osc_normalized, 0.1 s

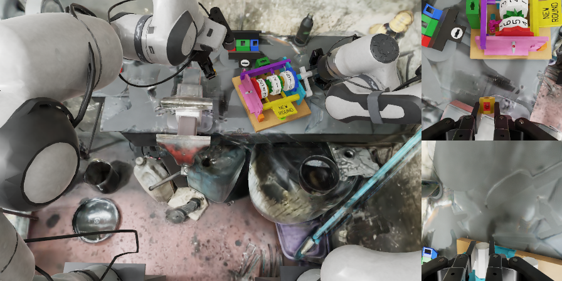R 683 -338 84, 44 14 -89, -84 -30 -46, 21. L 616 5 174, 8 -25 -96, -93 -36 2, 21. Camera 72 -2 922, 39 0 -92, 2 -100 1

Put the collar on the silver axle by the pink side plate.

[0.000, 0.000, 0.000, 0.000, 0.000, 0.000, 0.99, -0.023, -0.074, -0.036, 0.000, 0.000, 0.000, 1.00]
